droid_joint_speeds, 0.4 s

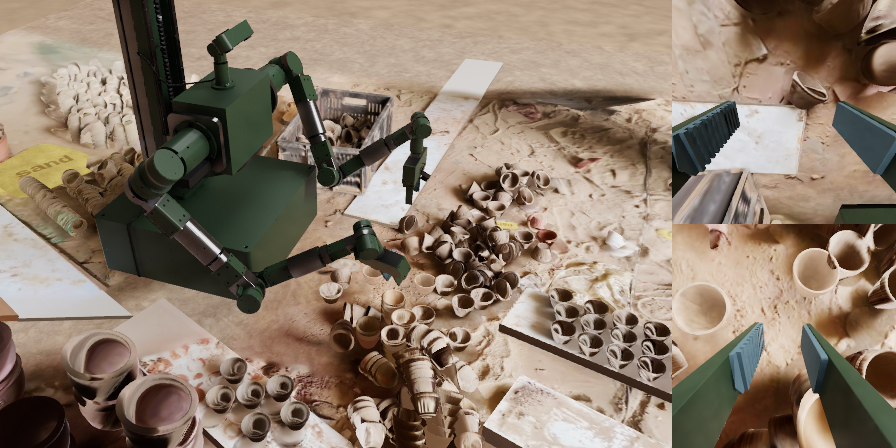R joints 132 -95 -109 -74 28 93 -46, 528 -32 93, 22 44 -87, 94 -33 7, 34. L joints -123 -114 73 -101 36 124 26, 475 395 128, 0 0 -100, -2 -100 0, 86. Camera 873 -1470 1294, -28 78 -56, 94 34 0

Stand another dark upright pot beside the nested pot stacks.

[0.47, -0.24, 0.18, 1.03, -0.17, -0.51, 0.30, 0.61, 0.00, 0.00, 0.00, 0.00, 0.00, 0.00, 0.00, 0.00]
